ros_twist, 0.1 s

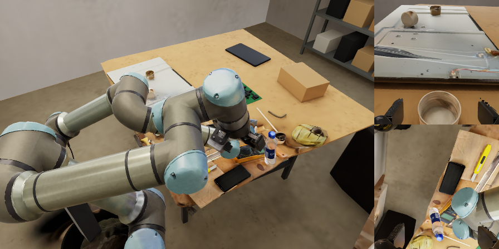R 368 -356 425, 46 0 -89, -1 100 0, 88. L 671 -12 58, 22 84 -50, 97 -26 0, 87. Camera -129 -574 993, 54 47 -69, 65 -76 0

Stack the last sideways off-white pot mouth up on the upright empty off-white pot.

right_twist: {linear: {x: 0.000, y: 0.000, z: 0.000}, angular: {x: 0.00, y: 0.00, z: 0.00}}
right_gripper: {position: 0.088}
left_twist: {linear: {x: -0.013, y: -0.042, z: 0.033}, angular: {x: 0.00, y: 0.00, z: 0.00}}
left_gripper: {position: 0.088}
